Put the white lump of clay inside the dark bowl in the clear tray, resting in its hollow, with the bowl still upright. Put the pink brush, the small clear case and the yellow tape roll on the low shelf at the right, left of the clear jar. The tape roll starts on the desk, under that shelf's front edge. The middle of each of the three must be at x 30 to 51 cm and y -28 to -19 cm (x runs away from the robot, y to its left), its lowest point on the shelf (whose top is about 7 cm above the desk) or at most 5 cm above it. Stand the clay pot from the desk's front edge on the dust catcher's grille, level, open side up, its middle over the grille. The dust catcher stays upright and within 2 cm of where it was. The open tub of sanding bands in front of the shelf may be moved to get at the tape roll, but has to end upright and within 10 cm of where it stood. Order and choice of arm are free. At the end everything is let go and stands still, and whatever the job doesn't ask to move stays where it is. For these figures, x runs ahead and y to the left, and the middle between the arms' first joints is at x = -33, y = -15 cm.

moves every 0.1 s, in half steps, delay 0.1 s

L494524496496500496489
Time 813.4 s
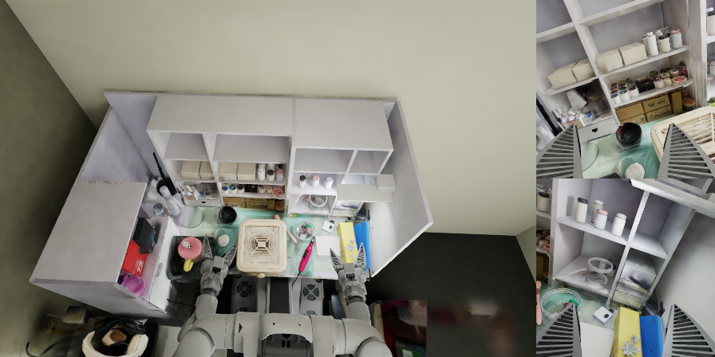C558 R585812361507538592595469505119e540773205 L453810368505536593595528484119e410759215

L490550492492500492489
L479586485487500489470
L473610481483502485476
L467622480481502483465
L467624482481500481477e510528504
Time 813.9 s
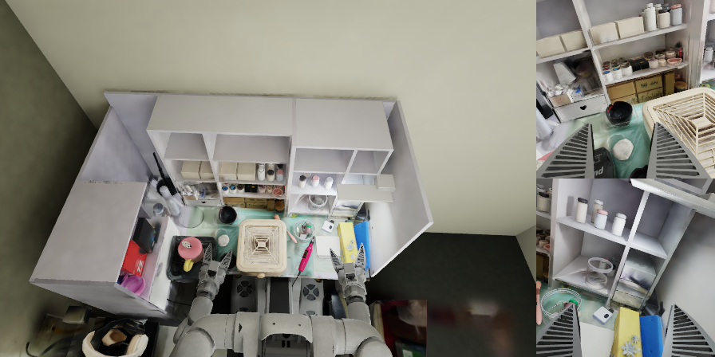C558 R585812361507538592595469505119e540773205 L450830364510545589597517480075e411760214

L469612483483500483470e510534508
L469600487485500485482
L478572493490500490483
L484548497492500494493
L494522500
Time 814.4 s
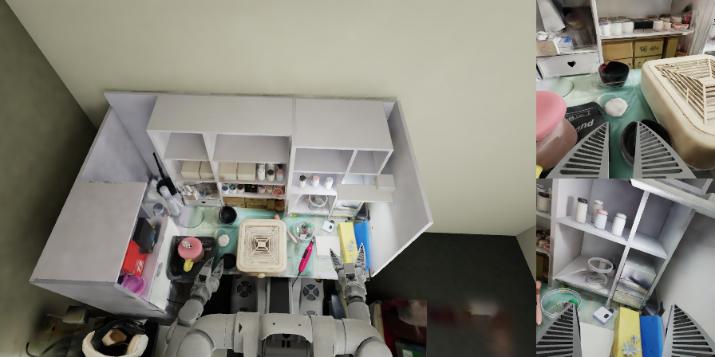C558 R585812361507538592595469505119e540773205 L444855360518555582598501478032e412766216

L494508500
hold
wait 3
L500520508
L503536516
L505546526
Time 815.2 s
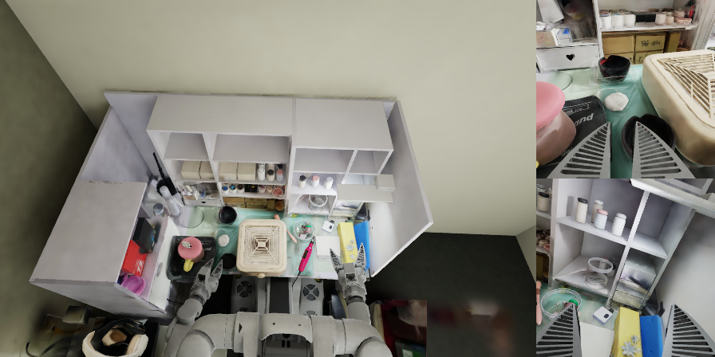C558 R585812361507538592595469505119e540773205 L444859361518557580598500478030e411769218

L503548532
L501538526
L501522520
L503514514
L502510510
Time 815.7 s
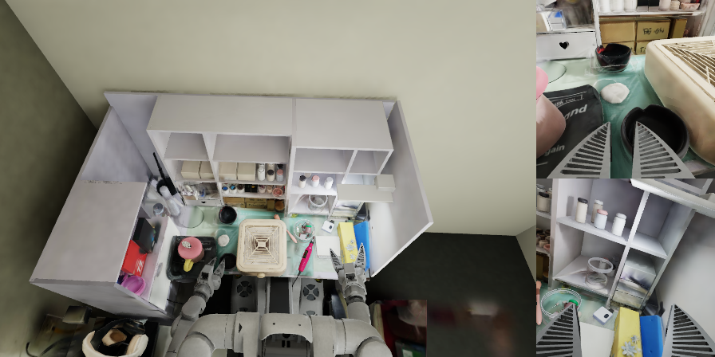C558 R585812361507538592595469505119e540773205 L444869365518557580598500478030e411776224

L500506504502500500470
L500504502502500500470
L502502500500500500487
L502504498500500502487
L502504498500500502488
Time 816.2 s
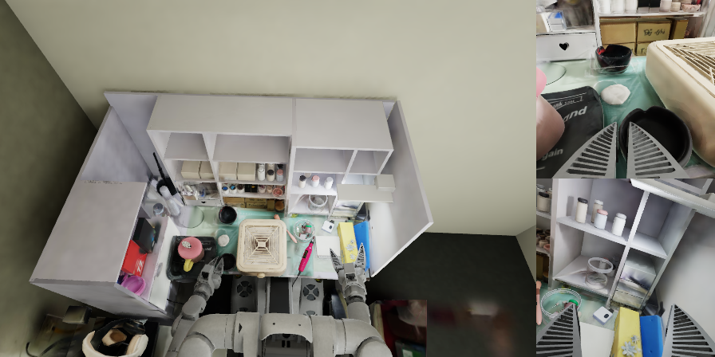C558 R585812361507538592595469505119e540773205 L444870367518555581598500478013e412778225

L502504496
L502504496
L502504496
L502504496
L502504496
L502504496
L502504496
L502504496
L502478496
L500454496
L500410498
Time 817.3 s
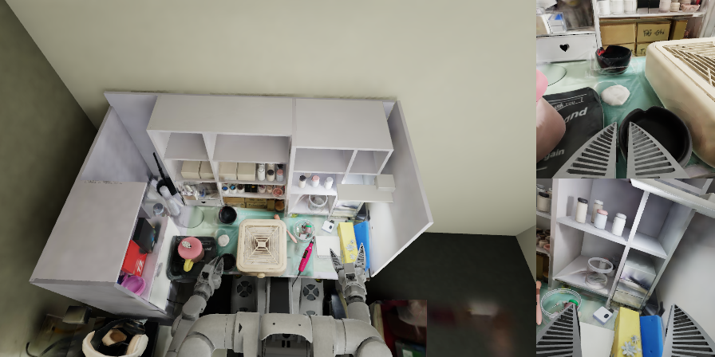C558 R585812361507538592595469505119e540773205 L444867366518556581598501478013e411776224

L502386496
L510390496
L514406495
L538438508
L565466519
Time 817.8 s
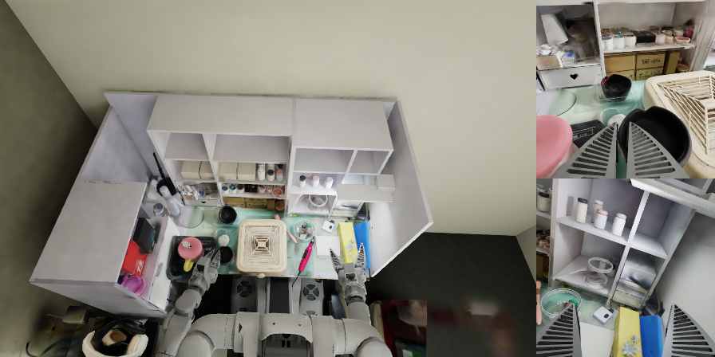C558 R585812361507538592595469505119e540773205 L445843367517556581598501478013e410768220

L598486535
L614496549
L617496557
L615492561
L595500556
